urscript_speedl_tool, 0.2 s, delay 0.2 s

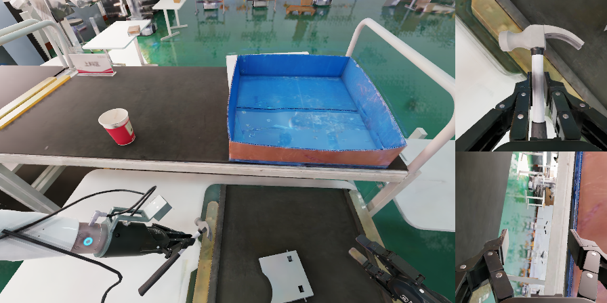R 306 529 171, -52 15 84, -12 -99 9, 69. L -131 591 211, 60 76 25, 65 -28 -70, 13. Camera 696, -2 72 69, 100 3 0

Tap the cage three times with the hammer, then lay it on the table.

speedl(in_tool([0.000, 0.000, 0.000, 0.00, 0.00, 0.00]), a=5) # right
rq_move(66) # right
speedl(in_tool([-0.044, -0.129, -0.015, 0.30, -0.11, 0.37]), a=5) # left
rq_move(255) # left
